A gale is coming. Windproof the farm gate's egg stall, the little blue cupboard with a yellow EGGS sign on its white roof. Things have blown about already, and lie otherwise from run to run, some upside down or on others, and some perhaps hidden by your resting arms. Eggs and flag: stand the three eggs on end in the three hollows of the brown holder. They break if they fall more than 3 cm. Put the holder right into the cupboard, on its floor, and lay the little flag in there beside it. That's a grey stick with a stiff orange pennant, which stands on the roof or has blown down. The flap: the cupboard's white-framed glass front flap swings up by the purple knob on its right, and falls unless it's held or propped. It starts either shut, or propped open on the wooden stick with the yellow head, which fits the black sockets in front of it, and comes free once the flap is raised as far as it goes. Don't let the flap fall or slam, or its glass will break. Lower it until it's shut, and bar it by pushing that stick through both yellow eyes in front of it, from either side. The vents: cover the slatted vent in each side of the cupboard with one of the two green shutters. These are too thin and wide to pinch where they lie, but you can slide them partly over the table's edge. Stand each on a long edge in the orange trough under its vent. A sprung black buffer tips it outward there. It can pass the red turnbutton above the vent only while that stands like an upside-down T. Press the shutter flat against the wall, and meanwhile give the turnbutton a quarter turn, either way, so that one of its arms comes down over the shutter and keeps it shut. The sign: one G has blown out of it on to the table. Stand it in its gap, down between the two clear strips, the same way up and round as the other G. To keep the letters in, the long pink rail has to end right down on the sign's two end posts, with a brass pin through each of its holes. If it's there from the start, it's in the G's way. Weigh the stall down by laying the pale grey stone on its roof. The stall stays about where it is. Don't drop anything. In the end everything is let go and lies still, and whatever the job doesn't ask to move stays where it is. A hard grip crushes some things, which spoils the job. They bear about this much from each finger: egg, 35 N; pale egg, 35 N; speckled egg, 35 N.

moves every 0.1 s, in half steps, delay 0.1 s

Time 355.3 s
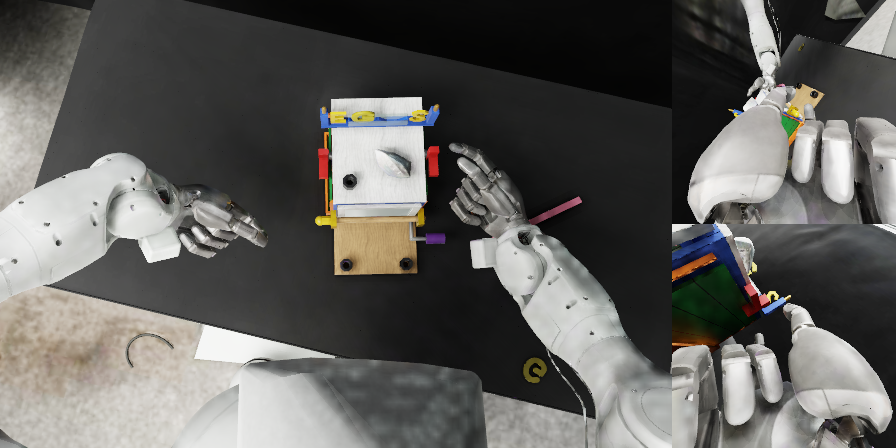C581 R545721310421463548501420440055e588668212 L465716276582518446489598516026e383634242

R545458503
R544460502
R528478501
R510494501
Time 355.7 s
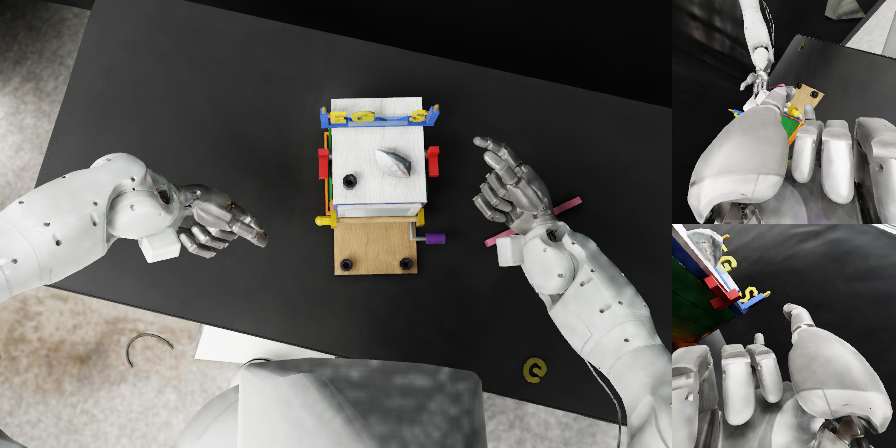C581 R553713310421463548501420440055e594663209 L465716276582518446489598516026e383634242

hold
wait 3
R508502499498502500500e504498496
R527510493488510503500e514492484
R553522483477518506500e529484469
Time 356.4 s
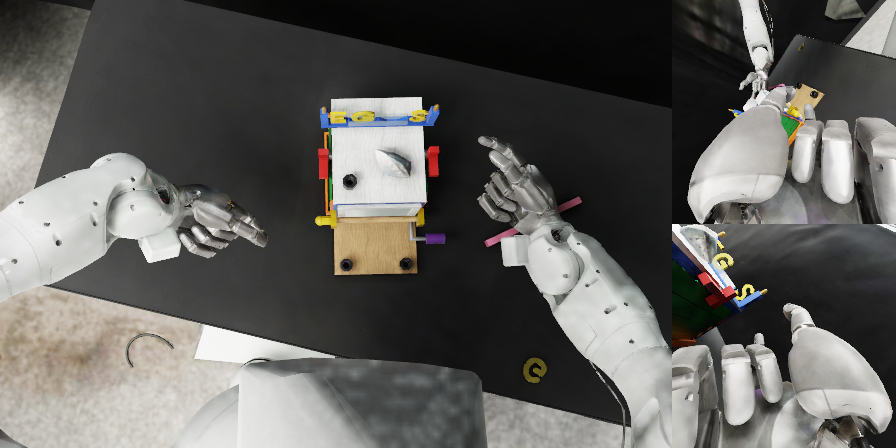C581 R556713310422463551501418442055e596662207 L465716276582518446489598516026e383634242

R571530469465524510500e540478454
R583538451455530515500e546470439
R588542433448532519500e547462429
R579544411440532526500e544456421
